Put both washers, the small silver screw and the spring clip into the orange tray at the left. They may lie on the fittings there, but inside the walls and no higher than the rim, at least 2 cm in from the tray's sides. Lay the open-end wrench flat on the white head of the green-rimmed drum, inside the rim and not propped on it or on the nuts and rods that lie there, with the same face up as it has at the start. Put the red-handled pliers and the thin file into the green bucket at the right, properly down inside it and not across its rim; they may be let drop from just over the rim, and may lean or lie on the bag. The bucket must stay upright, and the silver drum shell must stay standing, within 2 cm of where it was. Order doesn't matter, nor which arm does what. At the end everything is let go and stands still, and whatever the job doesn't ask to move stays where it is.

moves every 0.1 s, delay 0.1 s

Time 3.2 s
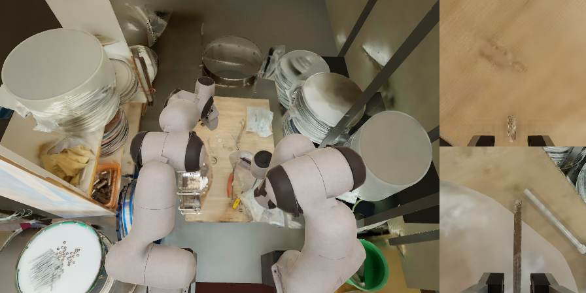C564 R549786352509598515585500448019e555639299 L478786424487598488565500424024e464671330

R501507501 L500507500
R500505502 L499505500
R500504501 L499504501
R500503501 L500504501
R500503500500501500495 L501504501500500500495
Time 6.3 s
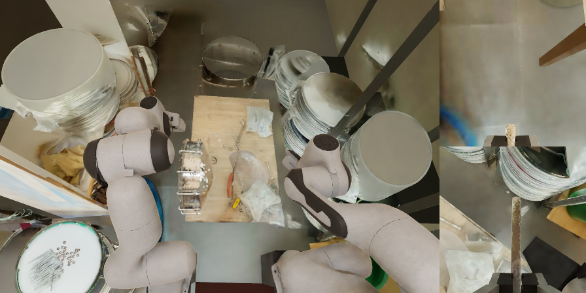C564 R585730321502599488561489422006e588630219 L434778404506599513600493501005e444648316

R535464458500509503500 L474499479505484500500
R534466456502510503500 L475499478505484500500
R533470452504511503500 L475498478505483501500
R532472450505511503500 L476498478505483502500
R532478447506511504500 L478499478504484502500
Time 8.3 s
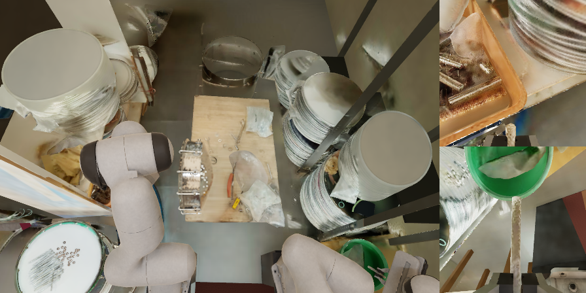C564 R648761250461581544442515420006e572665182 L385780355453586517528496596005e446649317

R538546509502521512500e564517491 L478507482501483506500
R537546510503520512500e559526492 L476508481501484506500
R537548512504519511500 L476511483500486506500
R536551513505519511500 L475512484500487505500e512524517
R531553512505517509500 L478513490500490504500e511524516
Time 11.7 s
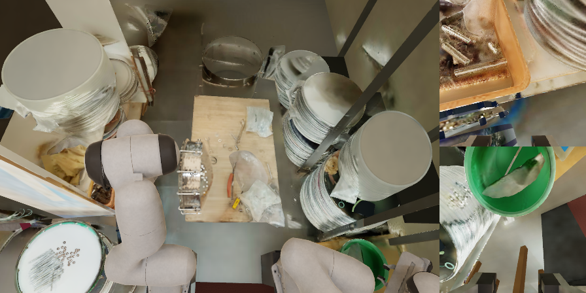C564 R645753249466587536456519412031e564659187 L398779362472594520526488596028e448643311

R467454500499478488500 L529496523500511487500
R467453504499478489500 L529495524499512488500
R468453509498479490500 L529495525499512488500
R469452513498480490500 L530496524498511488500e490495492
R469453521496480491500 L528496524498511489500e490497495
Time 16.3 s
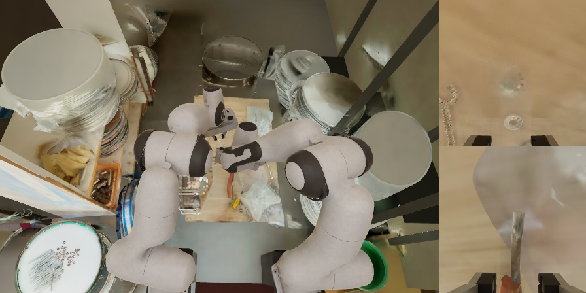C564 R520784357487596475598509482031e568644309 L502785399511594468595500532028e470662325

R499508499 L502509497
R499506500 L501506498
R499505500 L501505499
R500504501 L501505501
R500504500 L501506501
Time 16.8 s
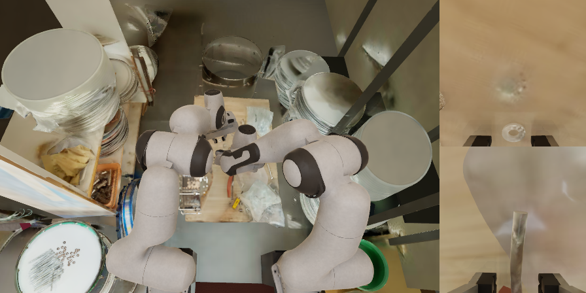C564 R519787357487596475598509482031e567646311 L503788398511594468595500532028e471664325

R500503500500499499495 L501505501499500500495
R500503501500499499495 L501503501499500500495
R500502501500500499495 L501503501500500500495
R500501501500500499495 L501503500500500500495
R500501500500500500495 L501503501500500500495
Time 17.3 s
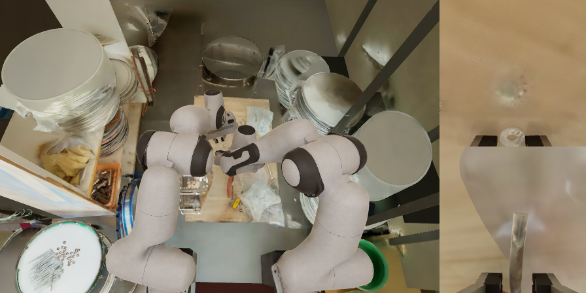C564 R519787357487596475598509483015e567647312 L503788398511594467595500532018e471664326

R500501500500500500495 L501503500500500500495
R500501500500500500495 L500503500500500500495
R500500501500500500495 L500503500500500500495
R500500500500500500495 L500503500500500500495
R500500500500500500495 L500503500500500500507
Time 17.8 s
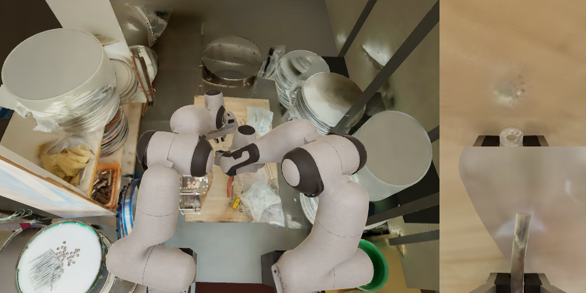C564 R519788357487596475598509483009e567646311 L503788398511594467595500532017e471664326

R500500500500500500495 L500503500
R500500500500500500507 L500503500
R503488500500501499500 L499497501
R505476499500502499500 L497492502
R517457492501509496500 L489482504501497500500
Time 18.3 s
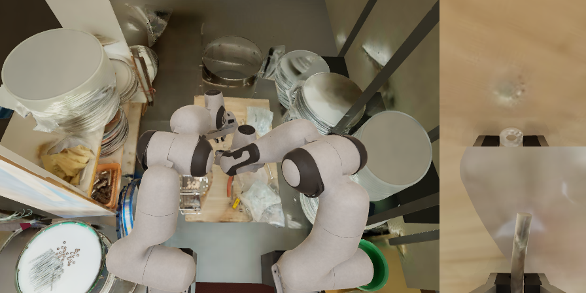C564 R520784358488596476598508481009e568643306 L503787399511594468595500532017e470663325

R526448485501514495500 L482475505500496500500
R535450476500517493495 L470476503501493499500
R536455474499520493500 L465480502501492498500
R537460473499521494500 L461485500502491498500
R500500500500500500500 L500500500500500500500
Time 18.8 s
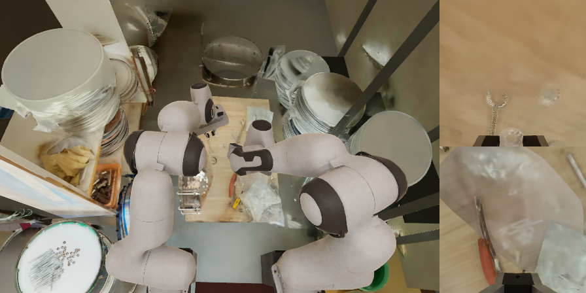C564 R537759347492597479586497449000e570628286 L487776401516594471589498545017e465657322

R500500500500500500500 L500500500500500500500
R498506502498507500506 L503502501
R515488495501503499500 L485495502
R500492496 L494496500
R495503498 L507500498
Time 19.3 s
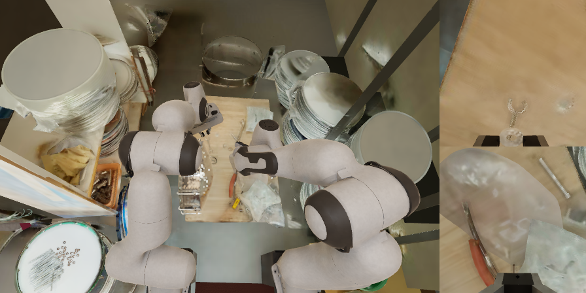C564 R536759347491597479586497449000e571625280 L487776401516594471590498544017e463655322

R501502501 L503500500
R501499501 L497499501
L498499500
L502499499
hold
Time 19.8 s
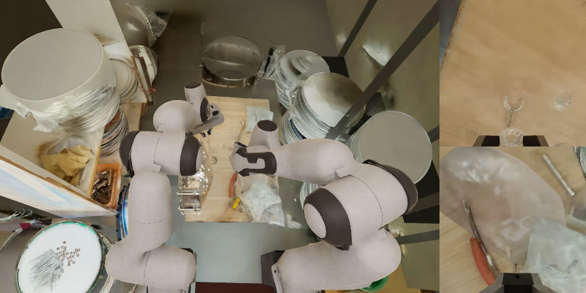C564 R537760348491597479586497449000e571626281 L487777401516594471590498544017e463655322

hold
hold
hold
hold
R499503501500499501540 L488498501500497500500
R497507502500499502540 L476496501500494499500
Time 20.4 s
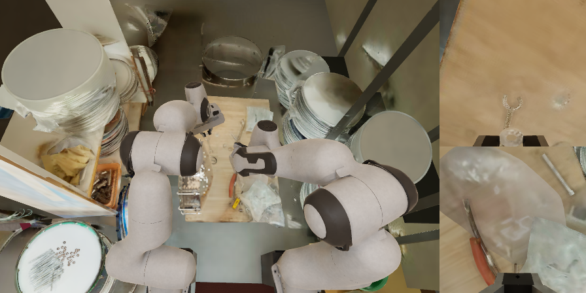C564 R536760348491597479586498450022e571627283 L484776401517594472588498547017e461654320

R490513503500498503540 L455493499502490498500
R484517504501496504521 L444491495503487498500
R479517504501495504508 L439492489506485499500
R479517503501495504500 L441494485508485499500
R481514503501495504500 L444498480511485501500
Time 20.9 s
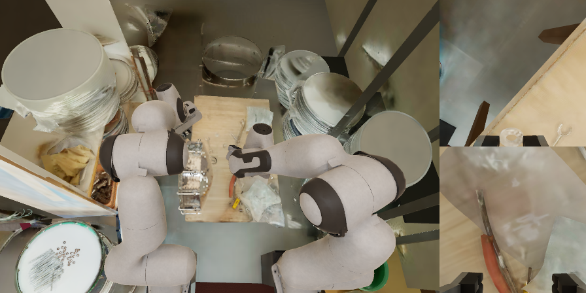C564 R528768349486597480590504456051e570630290 L454772398525596487572491568017e452646315

R484513503501496504500 L444500477511485502500
R488510502500497503500 L446501473512485504500
R489508502500497502500 L447501472513486505500
R492506502 L449503469513486509500
R495504502501499501500 L452504467511485510500
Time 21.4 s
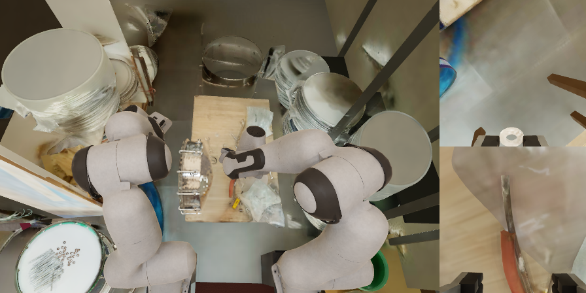C564 R522772349483596479592507461051e569633295 L427772385517598512554481582017e445639307

R498503501 L455505466509485513500
L455505466508486514500
L456506466505485516500
L456508465503484517500
L457510467501484518500
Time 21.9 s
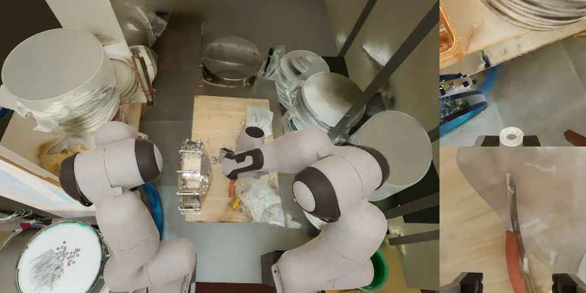C564 R522772349483597480592508461051e568633296 L399775365481595524530483594017e442641307

L458512466499484518500
L457513467497483518500
L457515468496482518500
L458519474495484516500
L458521478495486513500
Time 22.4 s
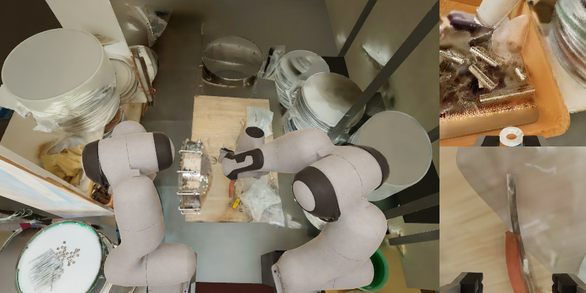C564 R522772349483596480592508461051e568634296 L378782349450586509506493600017e446651318

L463520486496490509500
L469519492497494505500e501533519
L481515498499498502500
L486511500
L494505501
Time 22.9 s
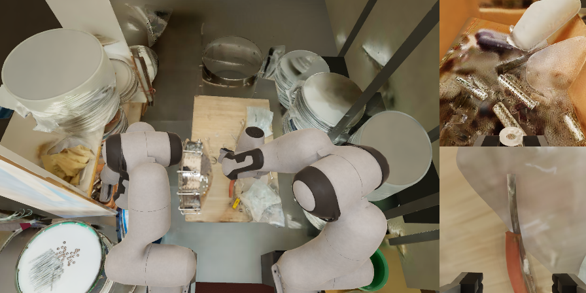C564 R522772349483596480592508461051e568634296 L364791344442581499496498600017e448666328

L497502502e502504502
L502501502e507504503
L501501500
hold
hold
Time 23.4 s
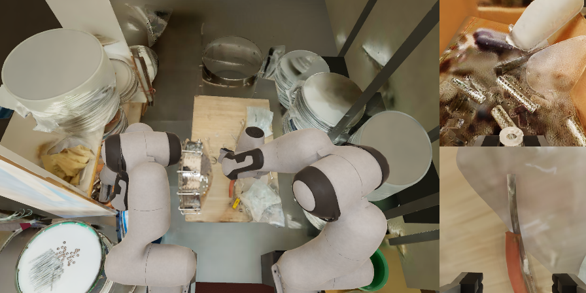C564 R522772349483596480592508461051e568634296 L364791344442581500496497600017e447667329

hold
hold
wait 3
R497514497500499500500 L500500500500499501519e505502502
R494527494499498500500 L500500500500499501519e506502502
R493531494 L501500500500500500511
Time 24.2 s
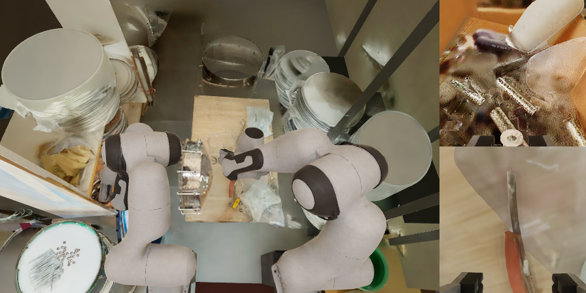C564 R520779347483596479592508463051e568636299 L364792345441581500496497600037e447667329

R495523497
R498511499
R499508498
R500506499
R500505500
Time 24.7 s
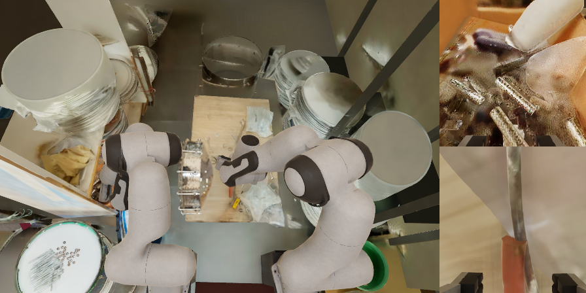C564 R519785346483596479592508463051e566641306 L364791344441581500496497600034e448667329

R499503500
R500503500
R500502500501500500495 Le505502501
R501502501501500500495 Le505502501
R500501500501500500491
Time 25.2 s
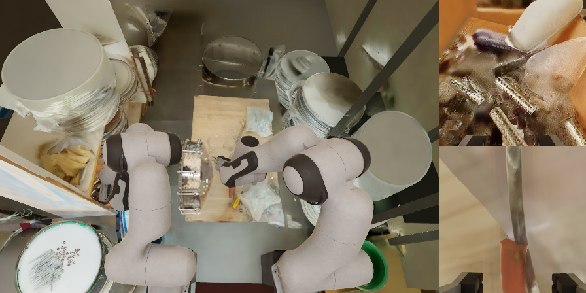C564 R519786346483596479592508463041e566642307 L364791344441581500496497600034e448667329

R501501500500500500491
R501501500500500500491
R501500500500500500491
R500500500500500500491
R500500500500500500491
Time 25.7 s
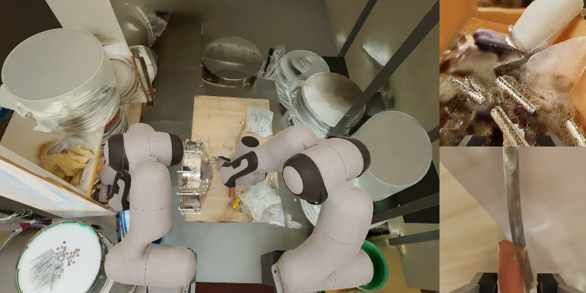C564 R519786346483596479592508463022e566642307 L364791344441581500496497600034e449667329

R500500499500500500491
R500500499500500500495
R500500499500500500495
R503489499500501499495 L505496500
R506478499500502499506 L510492501499501498500
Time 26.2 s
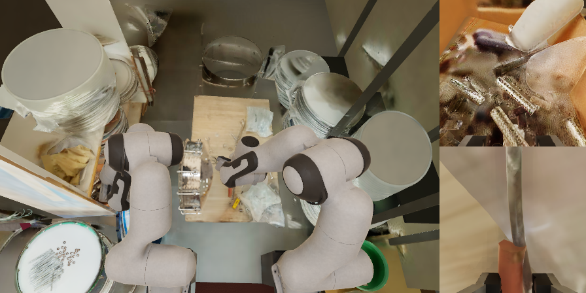C564 R519786346483596479592508462021e567639303 L364791344441581500496497600034e450665328

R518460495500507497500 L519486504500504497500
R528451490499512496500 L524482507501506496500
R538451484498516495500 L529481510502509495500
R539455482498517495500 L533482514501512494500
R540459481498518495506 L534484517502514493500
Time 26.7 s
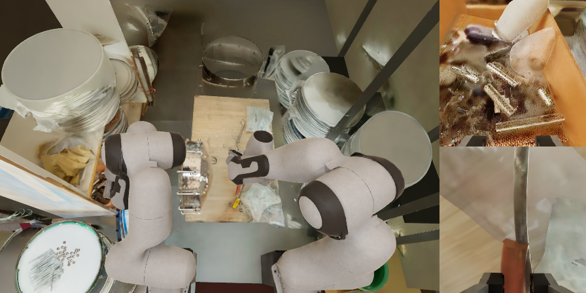C564 R536761340486597481579500439012e570626278 L379782350450586510512496599034e451654321

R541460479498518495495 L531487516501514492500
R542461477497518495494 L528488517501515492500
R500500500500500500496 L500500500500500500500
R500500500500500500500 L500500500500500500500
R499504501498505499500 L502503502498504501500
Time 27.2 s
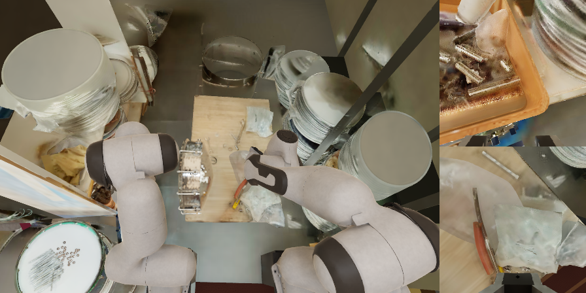C564 R542755335486597481569496428000e571621258 L385781353456589514523496597034e449646314

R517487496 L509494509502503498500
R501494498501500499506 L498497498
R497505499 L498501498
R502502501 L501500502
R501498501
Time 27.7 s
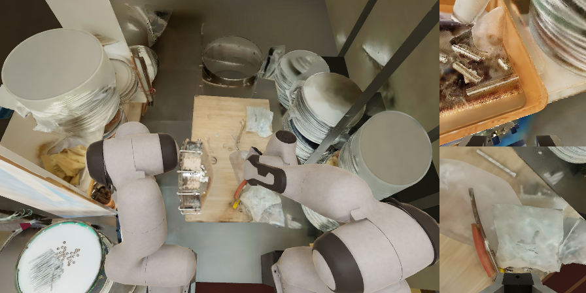C564 R546752334487597482567495426000e571621259 L387779355458589517525494597034e449646315

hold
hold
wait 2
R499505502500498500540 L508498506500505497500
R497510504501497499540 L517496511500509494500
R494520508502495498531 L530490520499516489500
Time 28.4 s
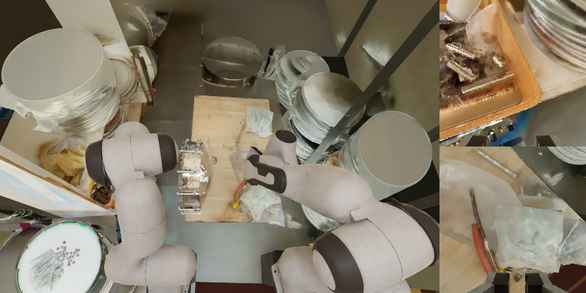C564 R546753335488598482569495428033e571622263 L391779358462591519532493595034e448644312

R491525511503493497509 L538488524497521487500
R488529512505492496500 L543486528496522486500
R486529513507492495500 L542487528495522487500
R484525509507492495500 L542486529494522488500
R484520507507493496500 L542485529493522489500
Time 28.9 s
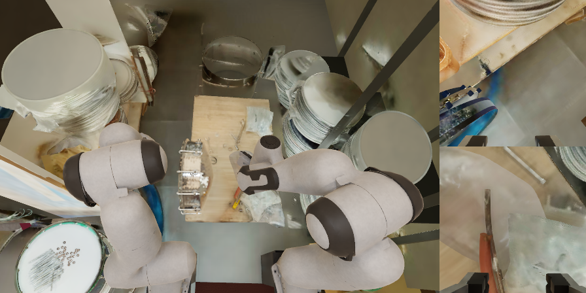C564 R540767340497599490579496438042e570625278 L413772372493598521565489575034e445636303

R486513505507495497500 L544486528491522490500
R486511503507496497500 L544486528491522491500
R487508500507497497500 L545487527490523494500
R488507500506498497500 L546487525490523495500
R491505499505498498500 L548491522489523497500
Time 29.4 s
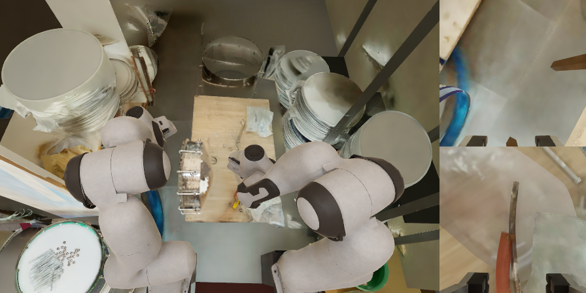C564 R533772341503600501583498444042e568628286 L438765386512599502590488543034e448635302

R492504499504499499500 L549492521490523498500
R494505499503500500500 L551494516491523501500
R496506500503500499500 L553496514492524501500
R498506501 L554499509493524502500
R499505501 L553502507494524503500
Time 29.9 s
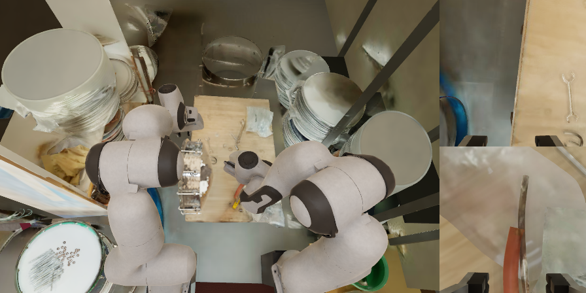C564 R530774340505600507584499445042e565630288 L467762394509598482600490500034e456640308

R500503501 L555505503495524504500
L557506501496523504500
L556509499498523505500
L555511497499523505500
L551513495499521504500
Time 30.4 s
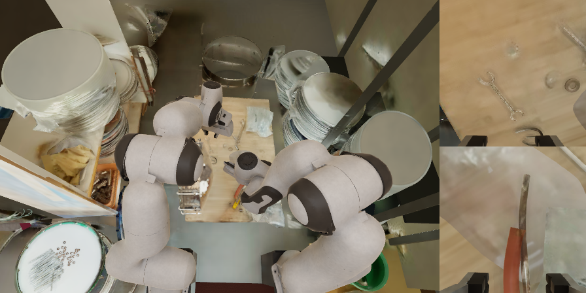C564 R530775340505600507584500445042e564630289 L501767393492597477588496453034e468648314

L547514495499519504500
L535514495500515503500
L529514494501512503500e511512506
L514512496501507502500e504508505
L506511498501503501500
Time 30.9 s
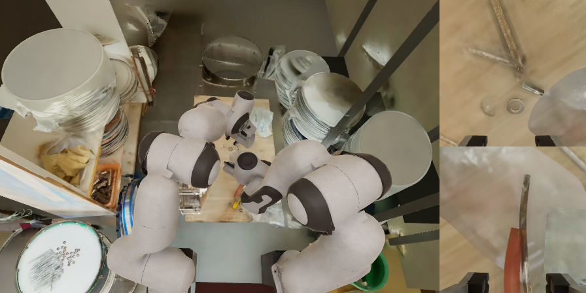C564 R530775340505600507584500445042e564630289 L518774390484597480576499435034e476653317

L499506500
hold
L498498500
L498498500
hold
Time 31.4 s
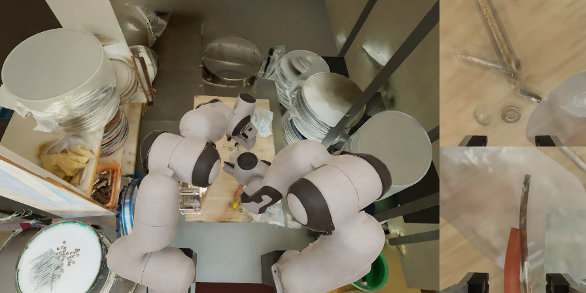C564 R530775340505600507584500445042e564631290 L518775390484597480575499434034e476655318

hold
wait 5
R500512501500498500500 L498512497
R500524502500497500500 L495524494
R500529502 L495529493
R501522503 L497524496
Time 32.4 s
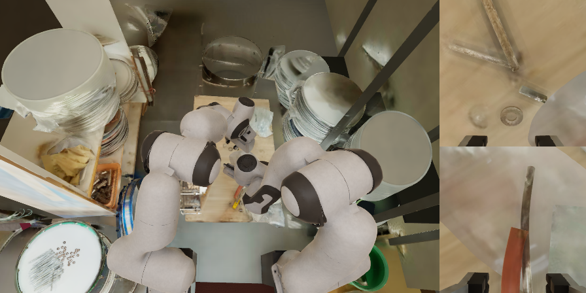C564 R530783341505600506585499447042e561634294 L516783387483597480575499434034e476656319

R500511502 L499513499
R500507501 L499510499
R500505501 L499508499
R500504501 L500506500
R500503500 L500504501
